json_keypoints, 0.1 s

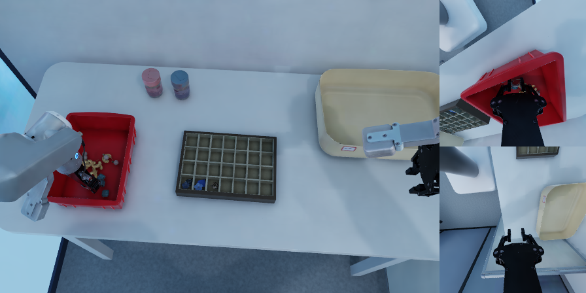R 383 -294 269, 0 -1 -100, 100 2 0, 29. L 399 388 34, -1 1 -100, 41 91 0, 23. Camera 122 37 862, 45 4 -89, 9 -100 0
{"right": {"points": [383.1, -293.5, 388.5, 358.2, -294.6, 268.6, 407.5, -293.7, 268.5]}, "left": {"points": [400.4, 386.5, 153.7, 407.5, 407.6, 33.8, 389.7, 368.0, 33.6]}}

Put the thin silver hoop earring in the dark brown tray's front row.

{"right": {"points": [383.3, -293.4, 388.4, 358.0, -294.6, 268.5, 407.8, -293.7, 268.3]}, "left": {"points": [404.1, 377.9, 194.1, 411.7, 396.5, 74.3, 395.7, 361.0, 74.1]}}
